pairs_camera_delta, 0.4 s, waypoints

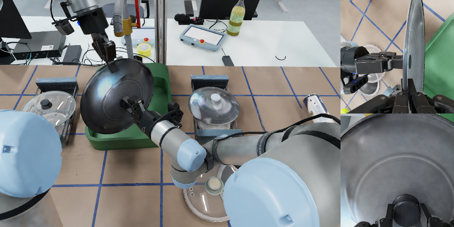R -143 -32 751, -67 -48 57, 8 72 69, 38. L -177 -139 686, 27 83 50, -58 -27 77, 3. Camera 869, 3 -62 -79

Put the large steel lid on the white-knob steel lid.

R: rotation rx=+0.2 ry=+0.0 rz=+0.1 grip=-38 | L: position x=+0 y=+0 z=+0 rotation rx=-0.3 ry=+0.1 rz=-0.3 grip=+40
